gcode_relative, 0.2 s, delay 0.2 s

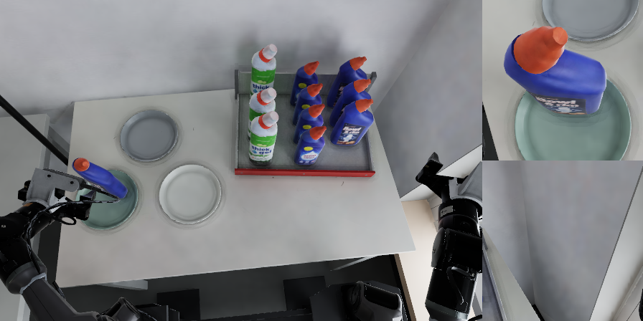R 229 -431 345, 76 -46 -46, -52 -86 0, 93. L 286 378 230, 65 -13 -75, -33 -94 -12, 93. Camera 18 12 974, 39 -3 -92, -8 -100 0

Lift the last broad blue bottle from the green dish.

T1 G91 G1 X0.0 Y0.0 Z0.0 A0.0 B0.0 C0.0 S93.6
T2 G91 G1 X-3.1 Y4.2 Z-2.2 A-0.1 B0.3 C0.3 S93.7
